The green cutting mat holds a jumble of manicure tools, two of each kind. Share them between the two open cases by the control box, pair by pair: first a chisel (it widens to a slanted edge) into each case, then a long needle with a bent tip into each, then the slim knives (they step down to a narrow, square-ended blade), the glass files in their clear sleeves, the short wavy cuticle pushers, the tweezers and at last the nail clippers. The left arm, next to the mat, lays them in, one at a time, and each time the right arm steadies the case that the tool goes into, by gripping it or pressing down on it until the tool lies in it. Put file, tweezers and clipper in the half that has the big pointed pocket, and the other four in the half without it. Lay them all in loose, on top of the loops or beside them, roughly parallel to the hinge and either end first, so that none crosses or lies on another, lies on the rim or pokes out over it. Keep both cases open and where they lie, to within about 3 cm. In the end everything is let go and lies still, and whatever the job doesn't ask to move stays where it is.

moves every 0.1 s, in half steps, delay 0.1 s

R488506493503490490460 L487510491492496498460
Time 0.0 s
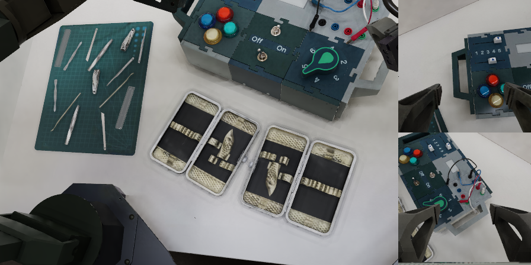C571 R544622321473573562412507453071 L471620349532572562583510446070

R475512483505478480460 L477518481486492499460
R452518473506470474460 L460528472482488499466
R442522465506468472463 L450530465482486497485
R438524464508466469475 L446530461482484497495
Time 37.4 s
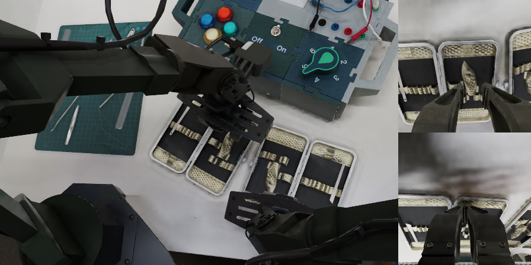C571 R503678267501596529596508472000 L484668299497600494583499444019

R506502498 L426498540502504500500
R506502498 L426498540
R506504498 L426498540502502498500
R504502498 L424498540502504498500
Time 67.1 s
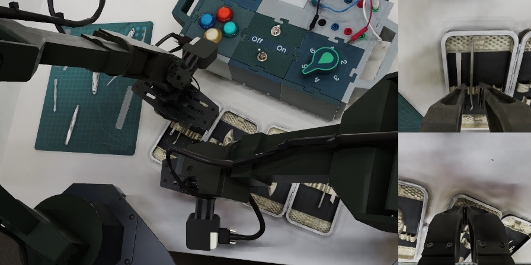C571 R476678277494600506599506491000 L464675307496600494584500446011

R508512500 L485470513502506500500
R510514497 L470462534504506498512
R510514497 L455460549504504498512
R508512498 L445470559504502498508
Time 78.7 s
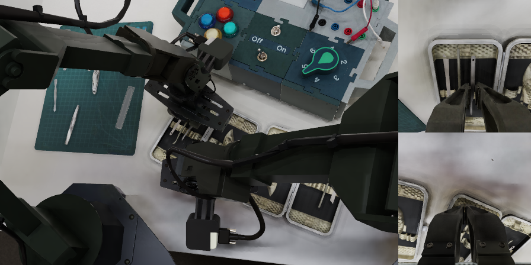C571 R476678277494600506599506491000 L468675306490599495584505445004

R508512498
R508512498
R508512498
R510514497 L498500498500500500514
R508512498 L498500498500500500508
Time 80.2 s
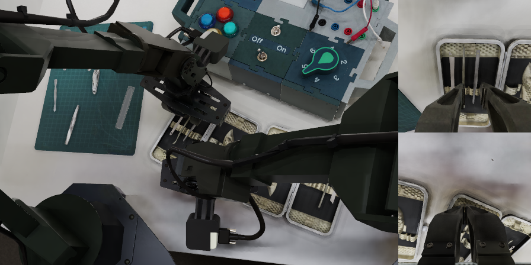C571 R476678277494600506599506491000 L466671309492600495586505449020

R508512498 L450478537502490498500
R508512498 L452486541502490498500
R508512498 L457488547504490498500
R504498500 L461490552504490498500
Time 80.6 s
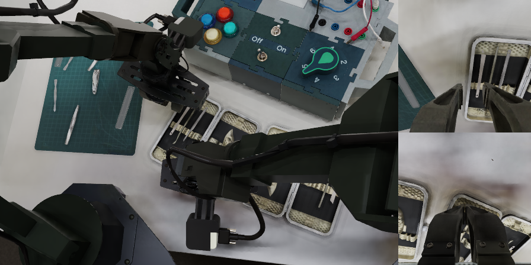C571 R476678277494600506599506491000 L457669315492600495589505455021

R498484502 L461492556504490498500
R498466502 L463496556504490498500
R494448502 L461500554502490498500
R492440502504502504500 L465500558502490498500
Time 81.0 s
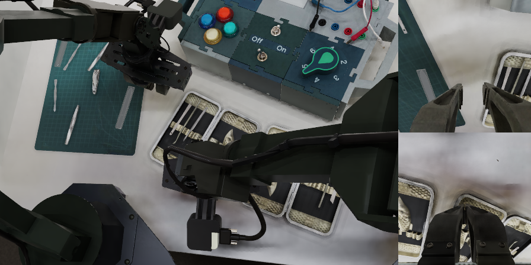C571 R478676277498600505599502490000 L451668324494600497591504460021

R498442500508504504500 L467500560502488496500
R519454487510506501500 L469498560502488496500
R539462474510506499500 L470498562502490498500
R548474467510504501500 L474498564502490498500
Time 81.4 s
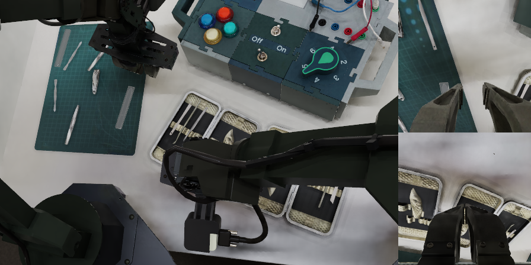C571 R481669277498600509599503486000 L446668332496600497594503465021

R552484469510504501500 L476498564502490498500
R550490471510506501500 L477500559502490498500
R546492471510506501500 L481500557504490498500
R543494474512504499500 L483502553504490498500
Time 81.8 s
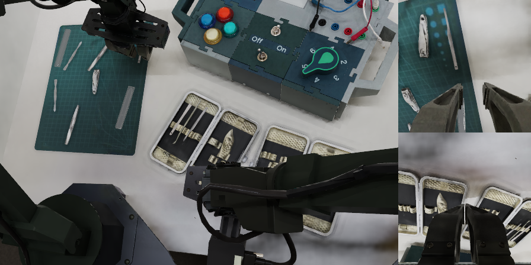C571 R492667271499599516598504479000 L442669342497600497596502471021

R539496476512504499500 L487502551502490498500
R523496485508500500500 L490500535502494498500
R519498487506500502500 L490500531502492498500
R519498489508504502500 L492502531502490498500
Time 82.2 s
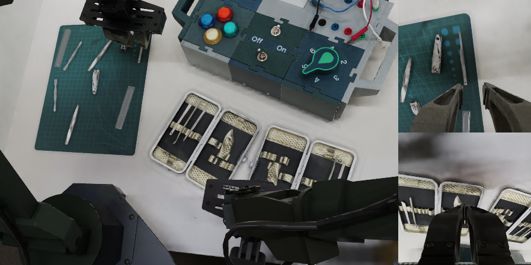C571 R497667269501598521597504477000 L441670347498600498597502474021

R515498487506502502500 L492502529504492498500
R513500487506502500500 L492502527504492498500
R514502491506502500500 L491502525504492498500
R514504491506502500500 L491500525504492498500
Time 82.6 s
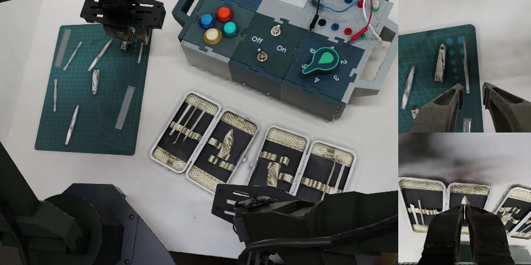C571 R501667267502597525596505473000 L441671351499600498598501478021

R512506491508502500500 L493502524504490498500
R509506489508502502500 L493504522502490498500
R506506492 L495502520504492498500
R504508494 L495502514504494498500
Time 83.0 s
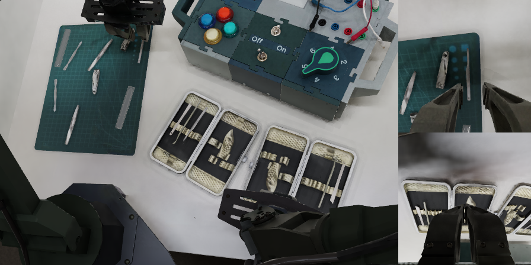C571 R503668266501596529595507471000 L440673353500600498598500481021

R504510498 L495502514
R504508496 L493500512
R504508496 L493496512
R504506496 L493494512
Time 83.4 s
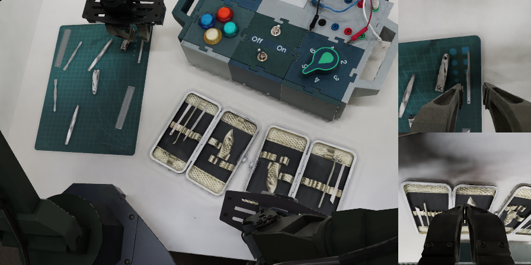C571 R503668266501596529595508471000 L440673353500600498598500482021

R504506496 L493494510
R504506496 L494496508
R504506496 L498496506
R502504496 L498498504
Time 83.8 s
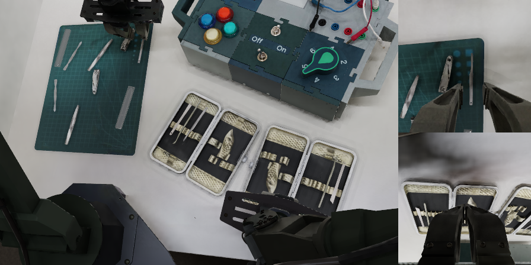C571 R503669266501596529595508471000 L440673354500600499599500483021

hold
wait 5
L502504496
L502510492
L501512490
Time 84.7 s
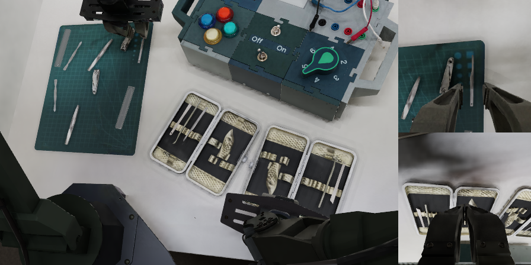C571 R503669265501596529596507472000 L439673355500600501599500483021

L501516484
L499522478
L499522478
L501522478
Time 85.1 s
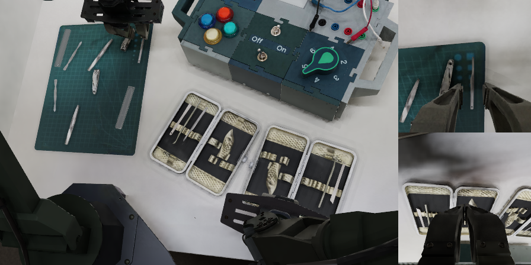C571 R503669265501596529596507472000 L439674355500600502599500483021

L501522478
L501522478
L501522478
L501522478
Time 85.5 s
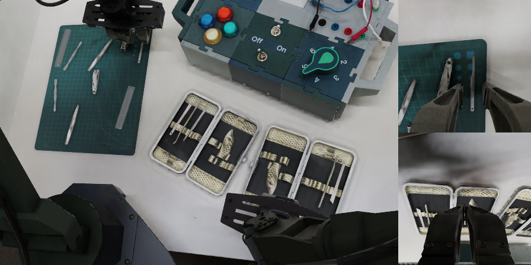C571 R503669265501596529596507472000 L439676353500600502599500484021

L501520480
L501522478
L501522478
L501522478
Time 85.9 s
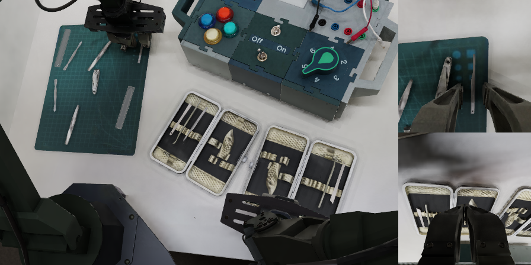C571 R503669265501596529596507472000 L439678353500600502599500484021

L500500500500500500500
hold
L500502494
L500502496
L500502496498500500479
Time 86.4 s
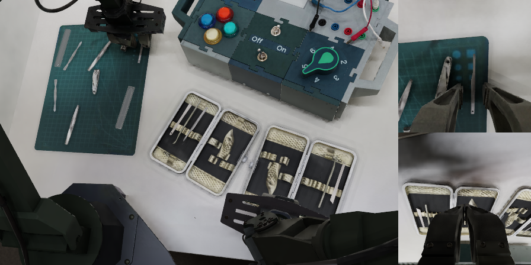C571 R503669265501596529596507472000 L439679352500600502599500484021

L500502496498500500479
L500500496500500500491
L500502496
hold
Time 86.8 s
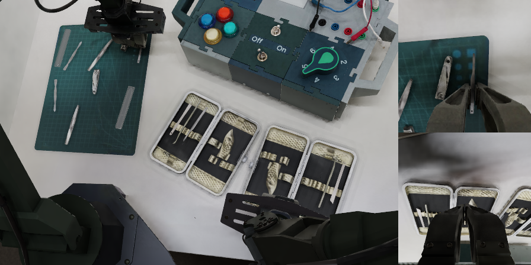C571 R503669265501596529596507472000 L439678353501600502599500484004

L500502496
L500482496498500500508
L500462496
L500440498
L500428504
L500448504
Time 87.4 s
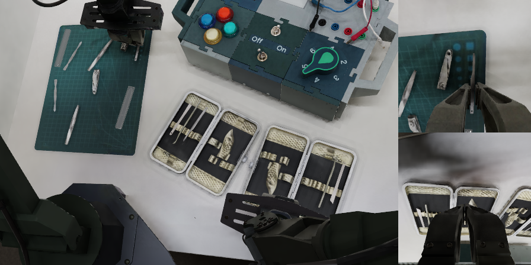C571 R503669265501596529596507472000 L439672351500600500599500484004

L500472504
L500486504
L500488506
L500488506
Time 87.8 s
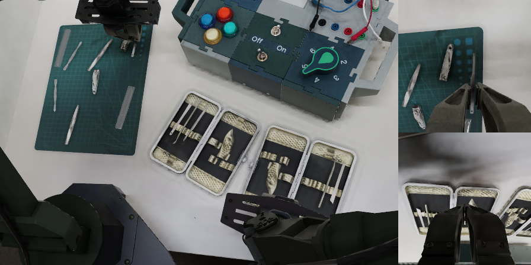C571 R503669265501596529596507472000 L439670351500600500599500484004

L500488506
L500490504
L500494502
hold
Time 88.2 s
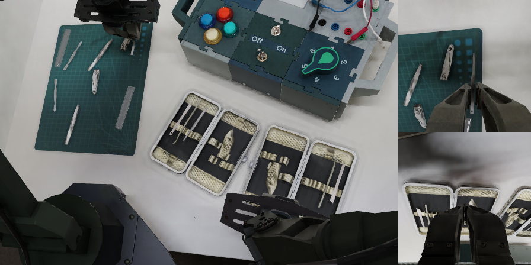C571 R503669265501596529596507472000 L439668352501600501599500484004

hold
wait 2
R500512506 L503500482500502500500
R499522512 L508500465500504502500
R503530516 L519500443
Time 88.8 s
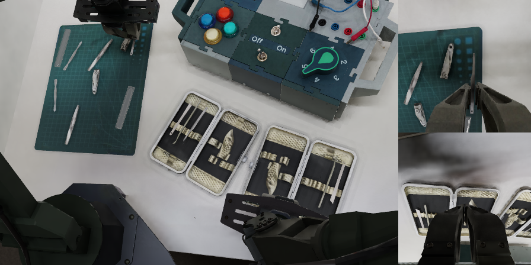C571 R503671265501596529596507473000 L439668350500600501599500484004

R503530516 L530502430500506502500
R503528512 L540502424498508502500
R502526506 L542504421498510504500
R502522504 L544506423498508504500
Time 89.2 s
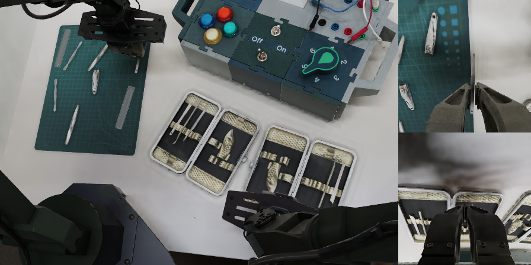C571 R503676267501596529596507472000 L444667338499600502598502482004

R502520504 L548506425496508502500
R502514504 L550508427496508502500
R504510502 L552506429496508502500
R504506502 L554508431496510504500
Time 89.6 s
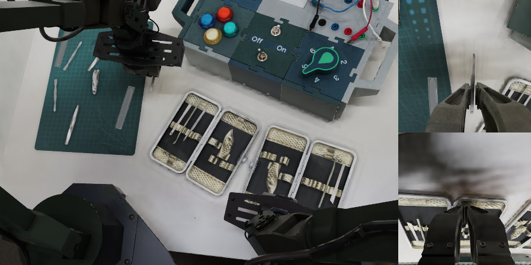C571 R503678267501596529596507472000 L451667328498600501598502479004

R506506500 L556508431496510504500
R508506500 L556508433496510504500
R506506500 L558508435496508504500
R506506500 L558508437496508504500
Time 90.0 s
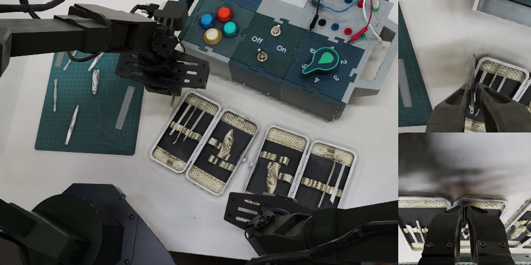C571 R503678267501596529596508472000 L461667318496600501597504476004

R506506502 L561506438496510504500
R506506502 L559508439496510504500
R506506502 L559508439496508504500
R508506500 L561508442496508504500
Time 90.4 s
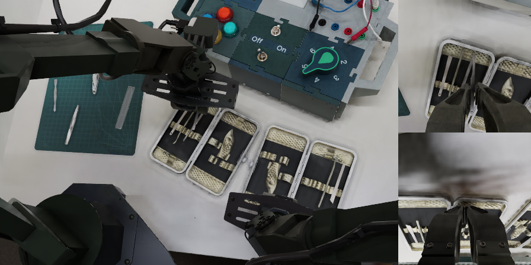C571 R503678267501596529596508472000 L473667309495600501596505473004

R508506500 L563508444496510506500
R506506500 L567510450496508504500
R506506502 L567510450496508506500
R508506502 L567512450494508506500
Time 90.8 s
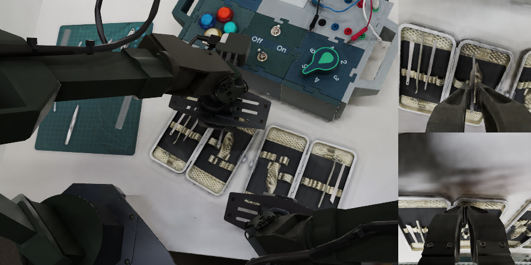C571 R503678267501596529596508472000 L484667300494600500595506470004

R508506502 L569512452494510506500
R508506500 L569512454496508506500
R506506500 L569512454496508506500
R506506502 L569512454496508504500
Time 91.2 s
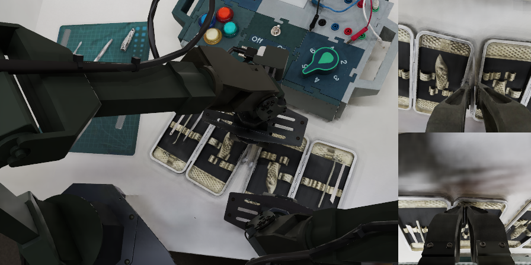C571 R503678267501596529596508472000 L498667292492600499594507467004

R506506502 L572512456496508504500
R508506502 L568512458496508506500
R508506502 L562514460496508506500
R508506500 L556516465498508506500
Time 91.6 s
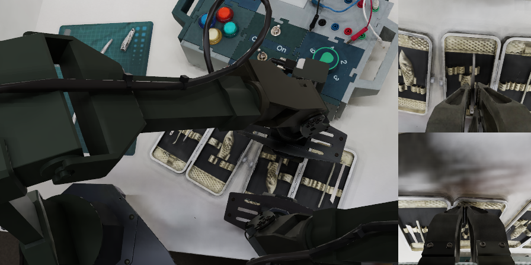C571 R503678267501596529596508472000 L510667286491600498593508463004

R506506502 L552520469498508506500
R506506502 L533518478498506504500
R506506502 L527520480498504504500
R508506502 L527522480498504504500
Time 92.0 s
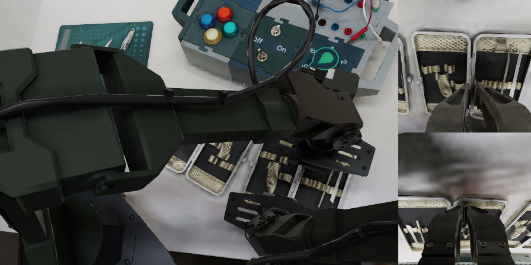C571 R503678267501596529596508472000 L517668283490599498592509461004

R508506502 L523522481498506504500
R506506502 L519524481498506504500
R506506502 L517524483498506504500
R508506500 L515524485498506504500
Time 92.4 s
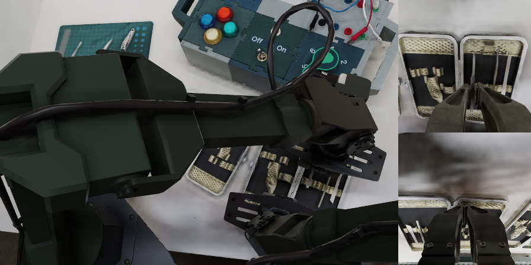C571 R503678267501596529596508472000 L520670282489599498591509460004

R506506500 L509518485498504504500
R506506502 L507520488498504504500
R506506502 L507522488498506504500
R506506502 L507524488498506504500
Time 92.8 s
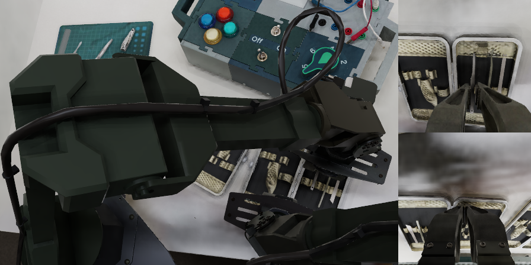C571 R503678267501596529596508472000 L522672281488599497591510459004

R506506500 L505522488498504504500
R508506500 L505520488498504502500
R506506502 L501518490
R506506502 L503514490
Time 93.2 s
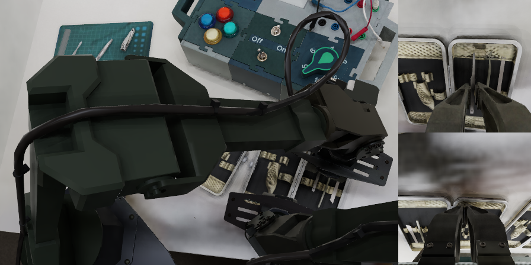C571 R503678267501596529596508472000 L523673281488599497591510459004

R508506502 L501514490
R506506500 L501514490498506504500
R506506500 L501512490498506504500
R506506502 L501510490
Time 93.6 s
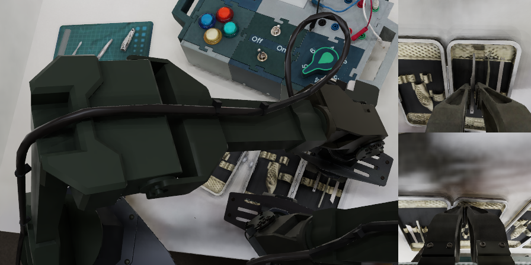C571 R503678267501596529596508472000 L523674280487599497590510458004

R508506502 L500508492
R506506502 L500506496
R508506500
R506506500
